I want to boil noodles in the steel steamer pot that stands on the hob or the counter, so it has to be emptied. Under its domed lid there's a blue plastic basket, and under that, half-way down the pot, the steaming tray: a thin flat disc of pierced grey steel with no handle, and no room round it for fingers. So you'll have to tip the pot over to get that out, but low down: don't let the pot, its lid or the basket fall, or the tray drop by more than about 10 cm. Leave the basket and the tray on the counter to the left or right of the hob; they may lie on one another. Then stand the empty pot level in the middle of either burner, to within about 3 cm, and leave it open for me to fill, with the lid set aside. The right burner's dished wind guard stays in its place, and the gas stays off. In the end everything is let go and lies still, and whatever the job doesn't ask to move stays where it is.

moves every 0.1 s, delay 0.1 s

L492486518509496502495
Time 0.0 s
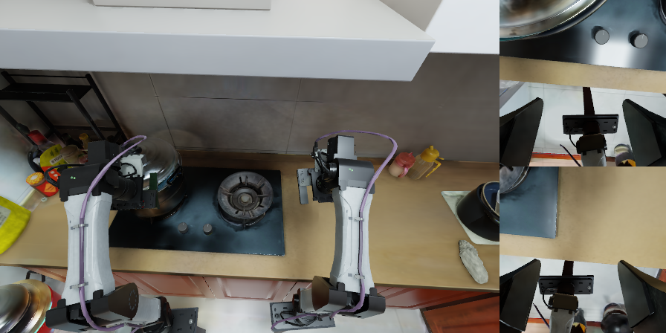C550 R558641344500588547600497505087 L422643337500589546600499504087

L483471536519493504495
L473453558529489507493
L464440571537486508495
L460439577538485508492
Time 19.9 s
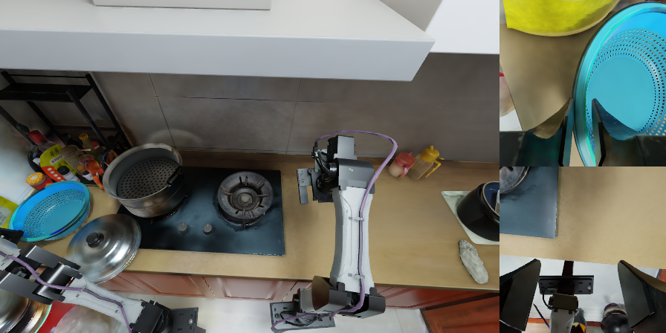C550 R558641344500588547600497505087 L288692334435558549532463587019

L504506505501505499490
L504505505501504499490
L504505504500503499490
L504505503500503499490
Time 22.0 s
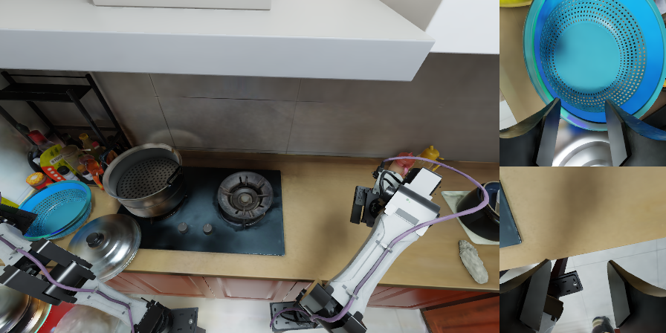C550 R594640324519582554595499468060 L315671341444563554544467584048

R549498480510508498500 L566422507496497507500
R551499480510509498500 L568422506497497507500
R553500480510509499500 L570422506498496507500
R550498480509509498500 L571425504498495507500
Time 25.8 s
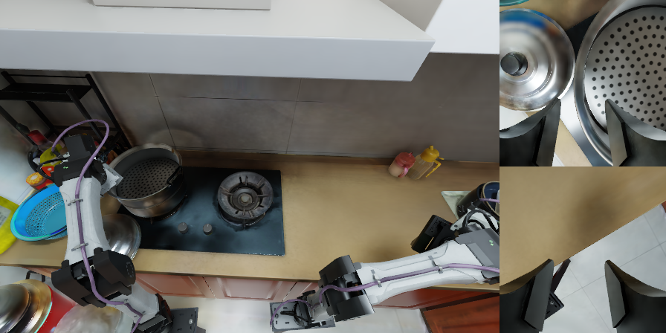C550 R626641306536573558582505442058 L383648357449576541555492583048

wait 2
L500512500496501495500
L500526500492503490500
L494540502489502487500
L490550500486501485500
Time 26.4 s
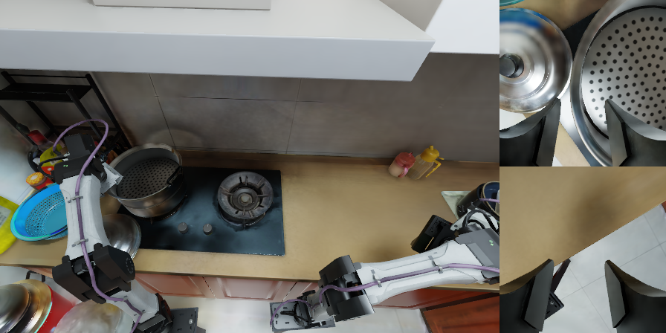C550 R626641306536573558582505442058 L382653360454579539555491583048

L492549497486501486495
L496544495488501487495
L501534492490502490500
L503527492491501491500
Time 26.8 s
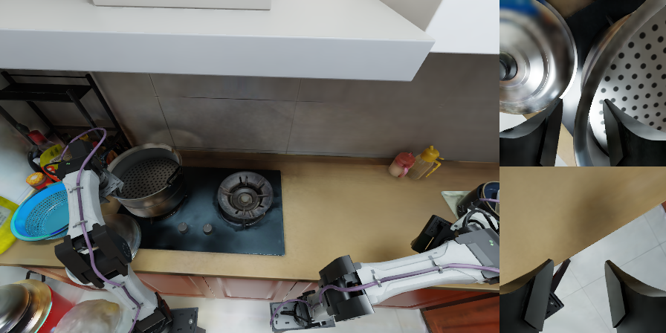C550 R626641306536573558582505442058 L377668361463588530554494584044

L504519491493501493500
L505513490494501495500
L505507489495501496500
L505505489495501497500
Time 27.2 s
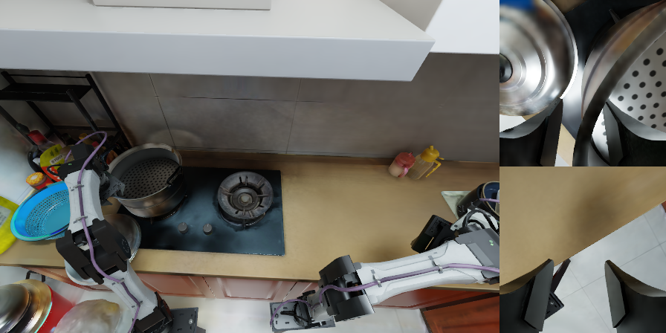C550 R626641306536573558582505442058 L377670362466590528554494584044

L505505489495501497500
L505505489495501497500
L504504490496501497500
L503503493497500498500
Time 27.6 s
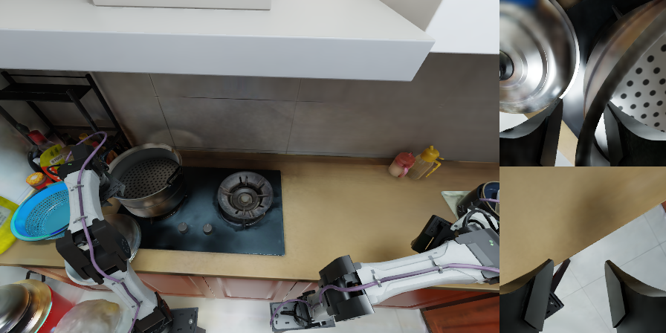C550 R626641306536573558581505442058 L378671360467591526554496584044

L502502496
L502502498
hold
hold
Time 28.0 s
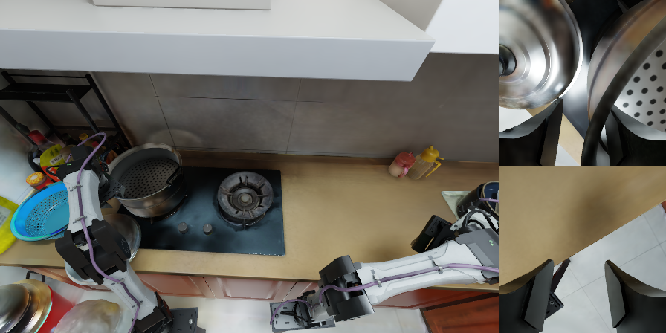C550 R626641306536573558581505442058 L378671359468592525554496584044

hold
L502501502500500500482
L503501505500500500482
L503501504500500500463
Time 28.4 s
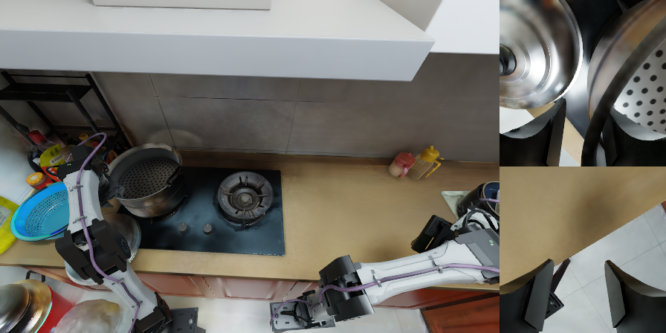C550 R626641306536573558581505442058 L379671359469592525555496584026

L501501503500500500473
L498501501499499501488
L497501500499498501491
L497501500499498501491
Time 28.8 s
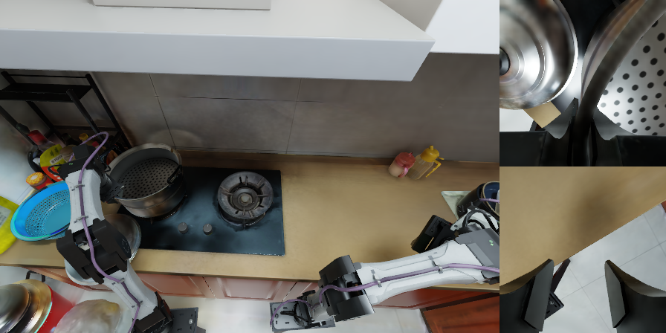C550 R626641306536573558581505442058 L380671360470592526556495583010

L497501500499498501491
L498494502503498499491
L500486503506498497491
L502475505510498495491
L504464507513498493491
L506454508514498493491
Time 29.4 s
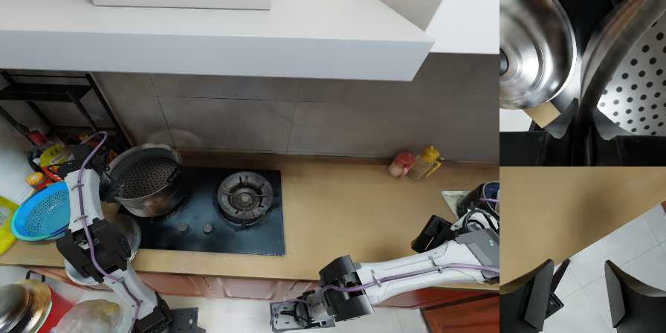C550 R626641306537573558581505442058 L380670361473592528556492582010

L507447507514497495491
L507448507513497496491
L510446510515497497491
L511450512517498498491
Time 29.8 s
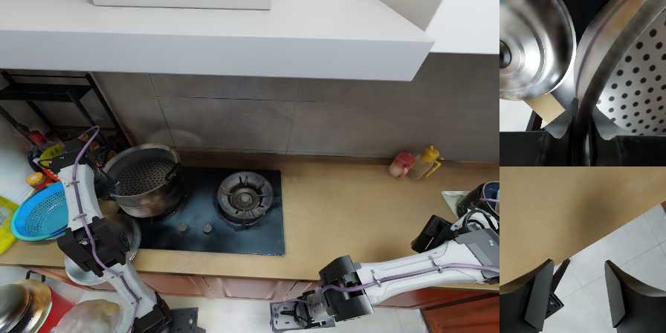C550 R626641306537573558581505442058 L379665359476595522555495583010

L512454514519498498491
L512456517521498498491
L511457519521499499491
L510457520521499499491
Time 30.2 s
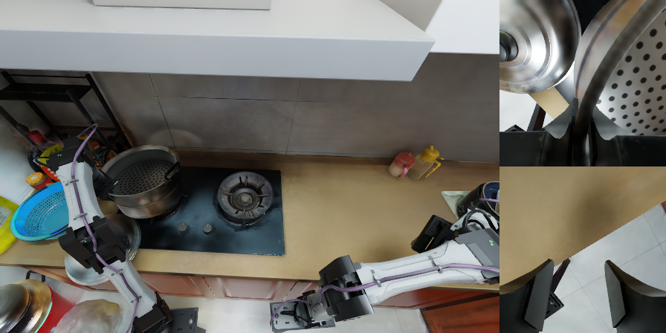C550 R626641306537573558581505442058 L380665358476595520554497584010

L510457520522499499491
L510459522522499499491
L509463525522500498490
L509465524522501498490
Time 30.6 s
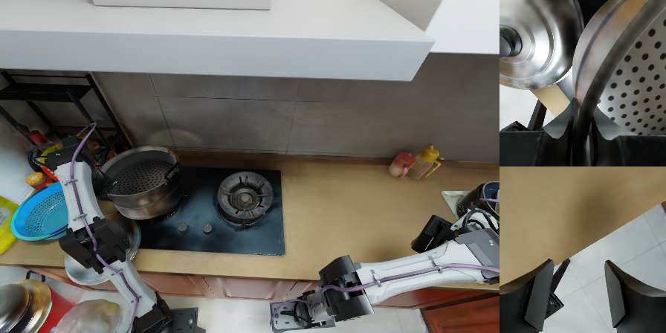C550 R626641306537573558581505442058 L380661358474594521552495585014

L510469522520502498488
L510476519517503498485
L510479517515504498484
L508483517513504498483
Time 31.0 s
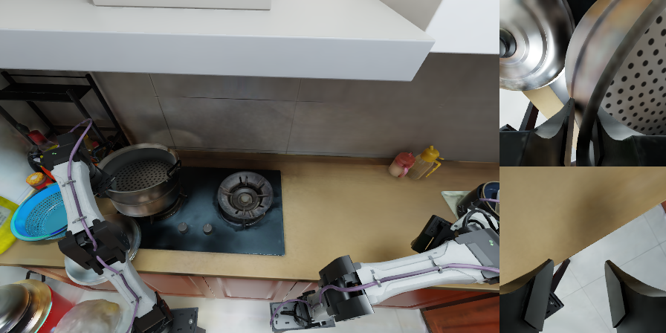C550 R626641306537573558581505442058 L381657359475593528551488585020

L504491515509504499480
L500500513505503499477
L499503511503502499476
L498504509502502500475
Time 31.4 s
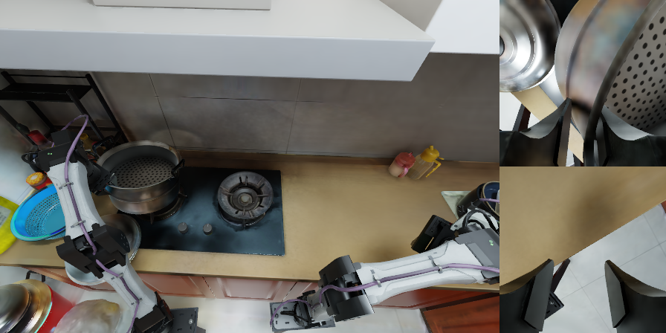C550 R626641306537573558581505442058 L383654361477591535552482583025

L497505507501501500475
L497505505
L498506503
L499506502
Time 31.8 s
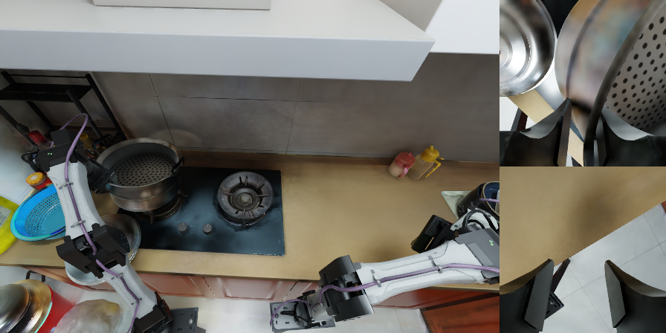C550 R626641306537573558581505442058 L382653363476590537553480583025

L499506501
L499506501
L506501498498502499490
L514496494498504498490
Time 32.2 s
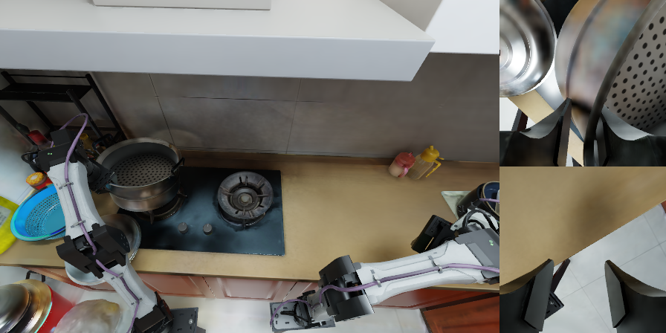C550 R626641306537573558581505442058 L382653363476590537553480582025

L522491490498505498490
L530487485498507498490
L543482480499509498490
L552475474499511498490
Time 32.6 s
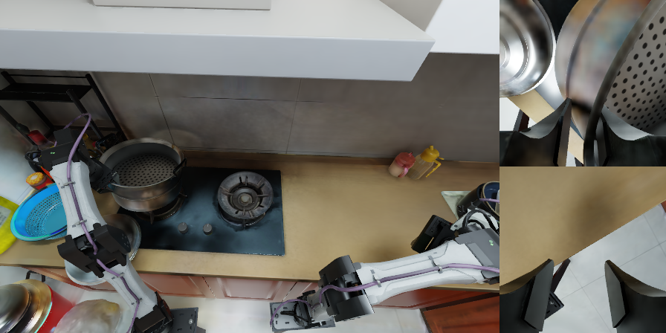C550 R626641306537573558581505442058 L388654362479591536558481580025

L561469469500513499490
L566465467501514499490
L569471464500514499473
L570479463498514499471
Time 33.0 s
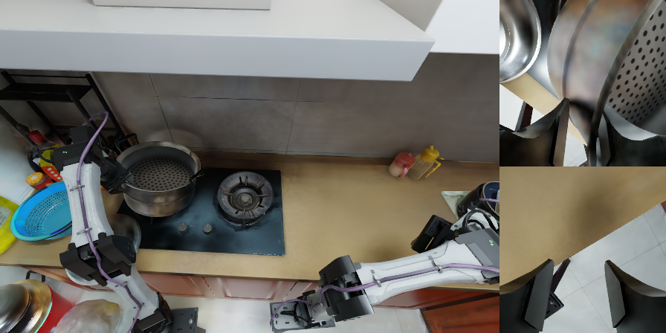C550 R626641306537573558581505442058 L404646358484589542568479570030

L571487465497514499470
L570491467497513499470
L567495471497512500490
L563496474497509501490
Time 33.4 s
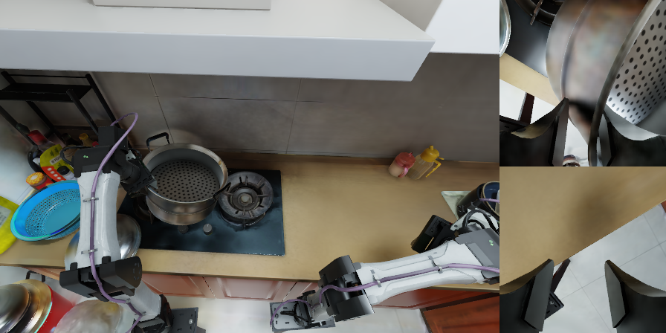C550 R626641306537573558581505442058 L429643352495589545582478552030

L559496478499507502490
L556496481500505503490
L552496484501502504490
L550495489503500505490
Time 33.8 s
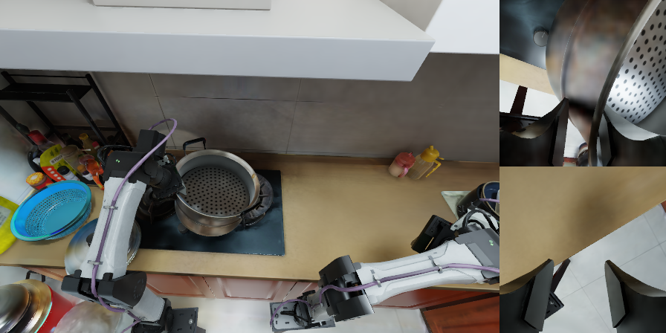C550 R626641306537573558581505442058 L457642346506589544591477534031

L549495493505498506490
L549495497506496506490
L549496503507494505490
L550497511508492505490
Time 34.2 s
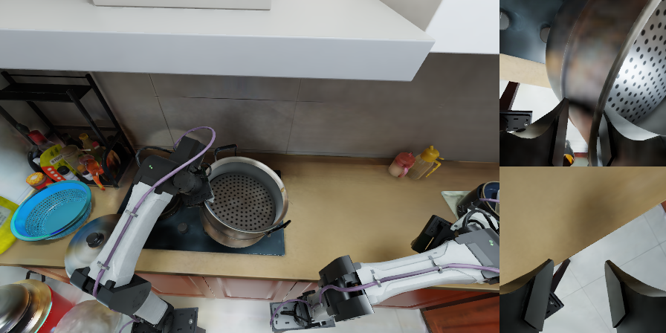C550 R626641306537573558581505442058 L478643339511589544595477522031

L551499519510489504490
L552500524513487504490
L553499526515485503490
L554496528518484501490
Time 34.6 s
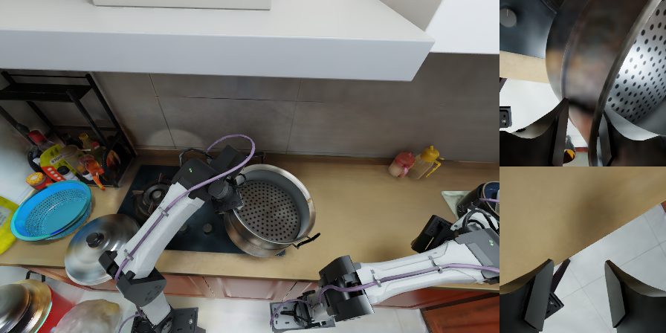C550 R626641306537573558581505442058 L500647336512590542596478520031

L556496528519485499490
L556496526520486497490
L554497524521488497490
L552498523521491496490
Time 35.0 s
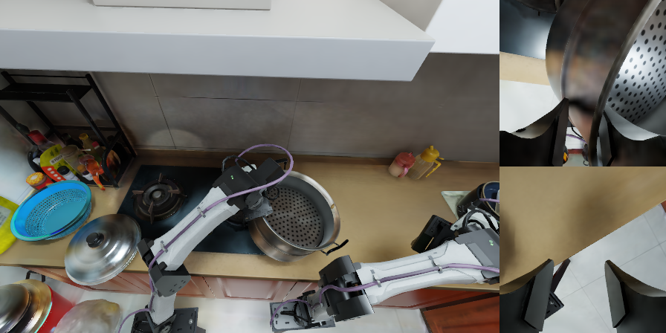C550 R626641306537573558581505442058 L517652333513590542595477520031

L547499524521493497490
L543499527521495496490
L533500533521494497490
L525502538521494498490
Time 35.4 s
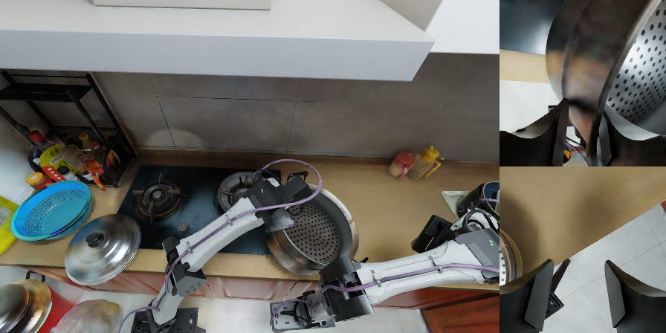C550 R626641306537573558581505442058 L531660327515590540597478512031

L519504542520493498490
L516509545519493500490
L511511543519493501490
L507511540518493502490
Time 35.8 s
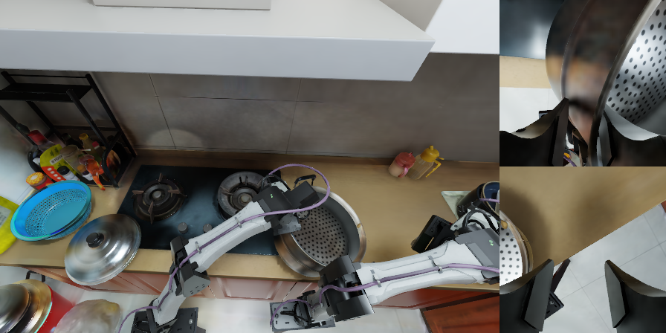C550 R626641306537573558581505442058 L537667329518590540596476511031

L502507538518493502490
L500500536518493501490
L500497535519493500490
L496498532517493502490
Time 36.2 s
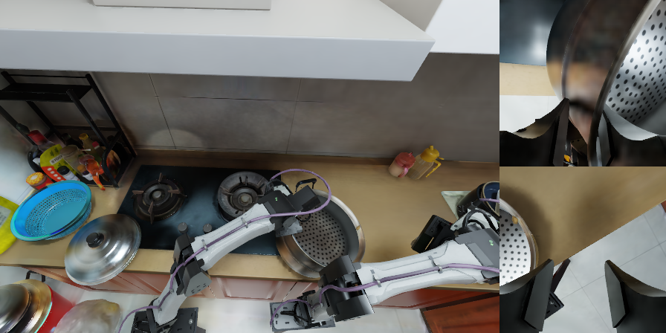C550 R626641306537573558581505442058 L539672330519589540596475511029

L490500525514494504490
L483502520512495507490
L481505515509496508490
L480504510507497509474
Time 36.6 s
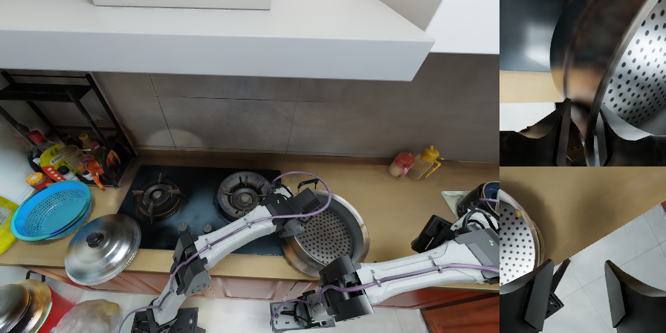C550 R626641306537573558581505442058 L542676330521590539596473511023

L479501509507497510477
L478502509506497511478
L477501510507497511478
L477501511508497511490
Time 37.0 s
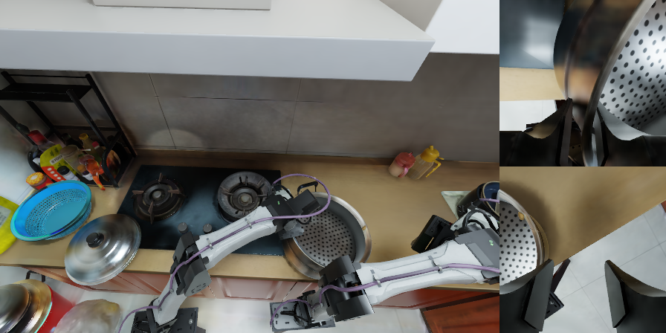C550 R626641306537573558581505442058 L542677329522591536596473511022

L477500513509496511490
L477500514509496511490
L477500514509496511490
L477500514509496511490
L477500514509496511490
L478500514509496511490
L468508514509496515490
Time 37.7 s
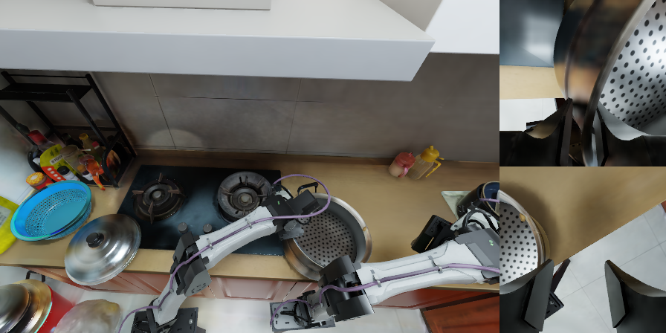C550 R626641306537573558581505442058 L542677328522591535596473511022

L460517514509497520490
L454525511507497522480
L453525510506498523486
L455522508506499523490
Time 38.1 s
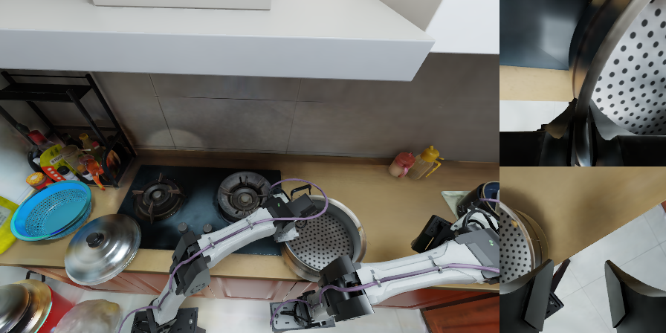C550 R626641306537573558581505442058 L536683328514593535598481511010

L449529506504499527490
L445537504502500532490
L441545501500500536490
L436552499498501539490
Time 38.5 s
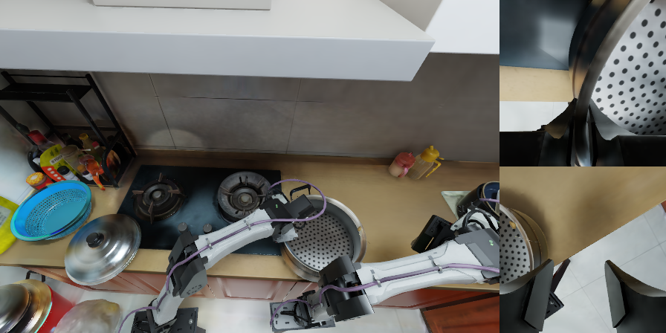C550 R626641306537573558581505442058 L536683328515592536597480511010

L430559496496501543490
L432556497496501543540
L434553497497501543540
L431550498498500544535
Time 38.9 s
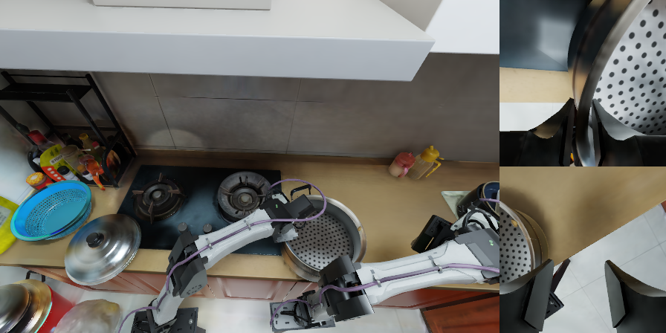C550 R626641306537573558581505442057 L535683328514592537598481511048

L432546498497500544505
L438529500503500542505
L445512502509500540500
L456496494514503534500
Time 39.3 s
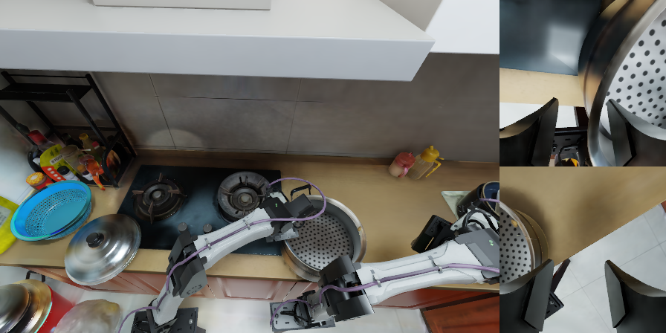C550 R626641306537573558581505442057 L533679331509590543598485512055

L465484485516507529500
L449489484510508528500
L430493493505507528500
R498505506500494498500 L404511507499505532505
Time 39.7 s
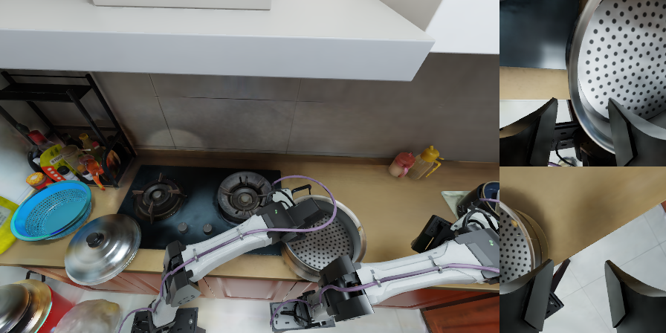C550 R626641305537573558581505442057 L530659325519582554597476503056

R495510512501489496500 L390531514493504537505
R487520519501484496500 L390542513488506537505
R481526526501480495500 L396542507485508535500
R478528531502477495500 L401538501485510532500
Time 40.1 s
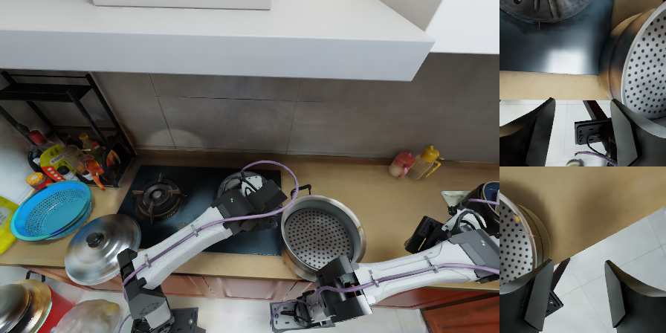C550 R621647309530574560586505450057 L507656332514583553598481504061

R478528532503476494500 L403532497484511530500
R478529532503476495500 L405529493484512529500
R477530531503477496500 L406528491483513528500
R478529529503478496500 L407530487482513528500
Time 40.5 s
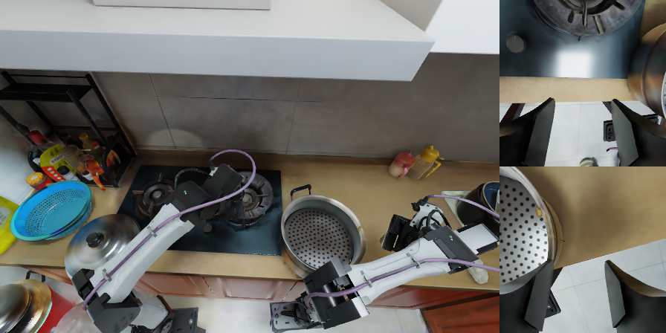C550 R611659318514575565596506472057 L481648337516581556598482499061

R478527527503480497500 L409530484481513527500
R482522522503483498500 L410530482480512526500
R484517518503486498500 L412530481479511524500
R491509512504491498500 L418531482479508522500
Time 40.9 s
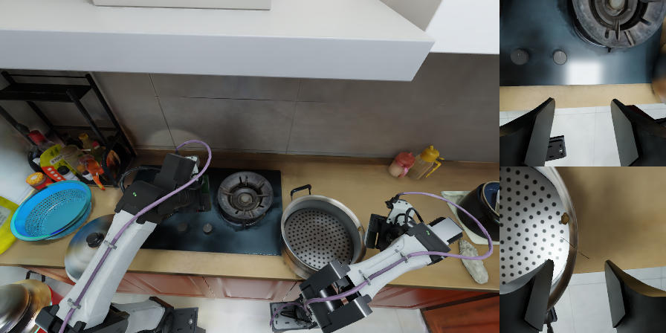C550 R605667323505576565599507485057 L456641340513577562599487496061

R495504508504493498500 L426530483479506519500
R498500507504495498500 L440528484479504516500
R498500506503496499500 L450528484479502514500
R498501505503496499500 L468535483477503512500
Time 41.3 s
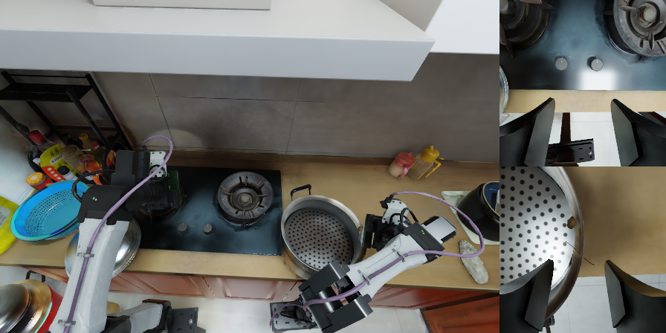C550 R604667324504575566599506487057 L441636341508573567600492497061

R498501505503496499500 L479541481474503511500
R498501505502496499500 L486545481473503510500
R498501503502497500500 L486546482472501509500
R499500502 L486547482472500509500
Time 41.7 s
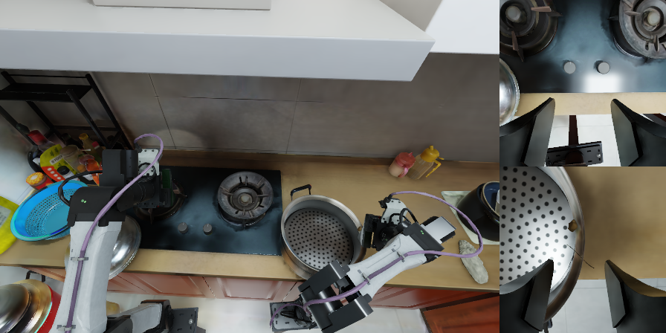C550 R604667325503573568599505490057 L439635341509572569600493494061

L486547482472500509500
L486545484473499509500
L487541485475498508500
L489533485479497506500
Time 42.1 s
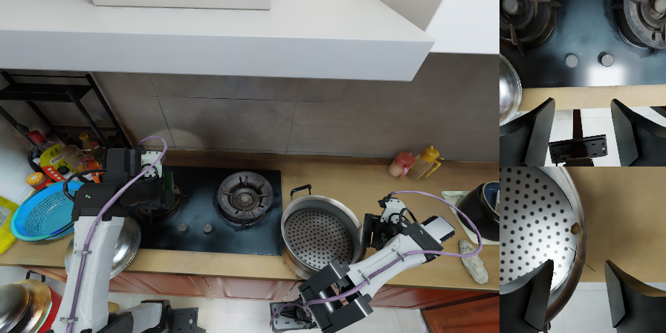C550 R604667325502573569600505491057 L438640340507579561600497492061

L491524484484497504500
L495516485489498503500
L497511487492499501500
L500506492495499500500
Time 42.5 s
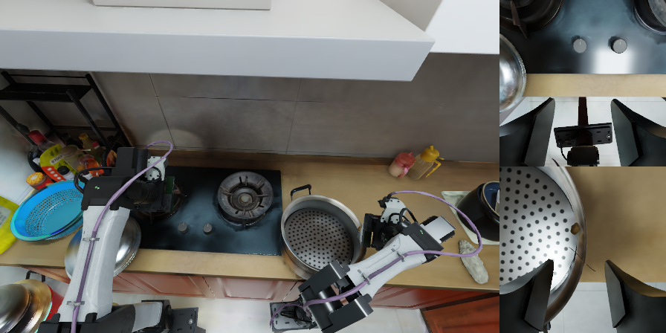C550 R604667325502573569600505491057 L435645337502586551600501494061

L501503496
L501502499
hold
hold
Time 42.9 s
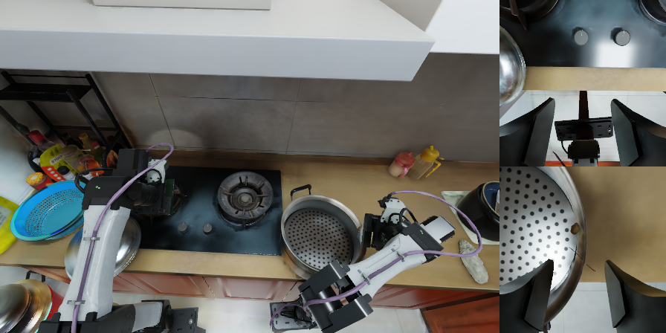C550 R604667325502573569600505491057 L435646336502587549600501495061

L501499502
L501499502
L501499502
L501499501
L501499501
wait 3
R506510510497502498500
R512518520495504496500
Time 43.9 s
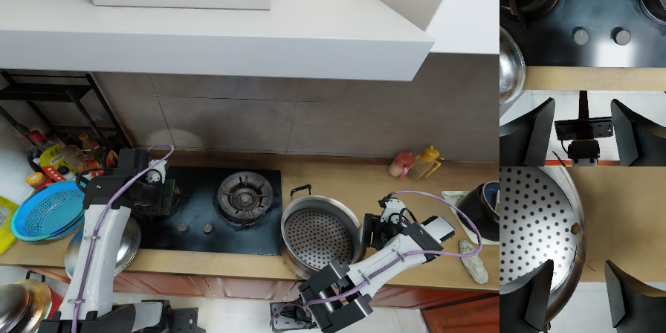C550 R604667326502573569600505491057 L435646336502587549600501495061

R510529529493503497500
R509535532493502498500
R505535524494502499500
R503532516495503499500
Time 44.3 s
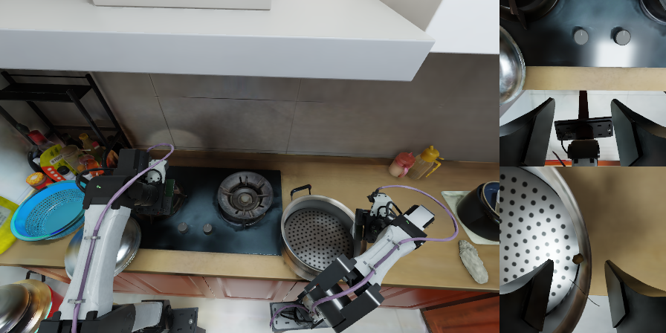C550 R602678335497577563600507495057 L435646336502587549600501495061

R505519508497504498500
R508507505499504497500
R510500504500504496500
R509500502499503497500
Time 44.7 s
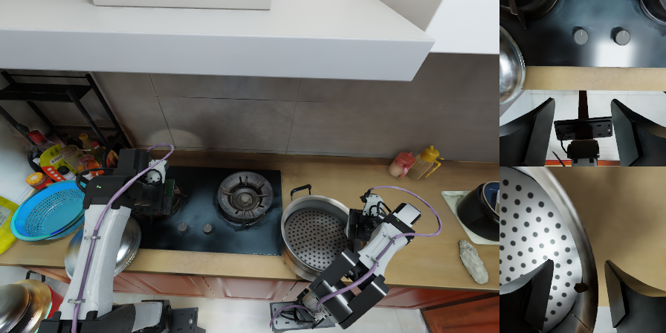C550 R602683337498578562600507495057 L435646336502587549600500495061

R507501501499503498460
R506501501499503498460
R505500501499502498460
R501500501500501500482
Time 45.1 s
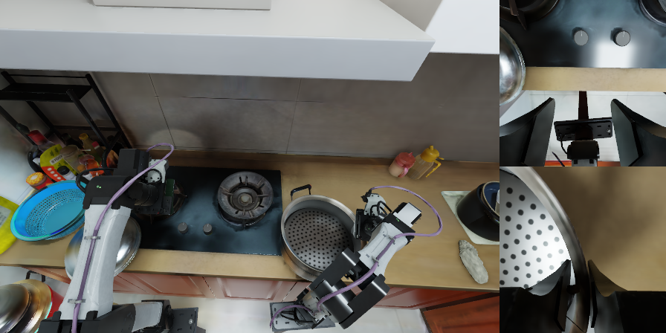C550 R604683337501579562600505492015 L435646336502587549600500495061

R499499501500500501486
R499499501500500501486
R499499501500500501486
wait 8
R499497499500499501514
R499494497500497501505
R499494498
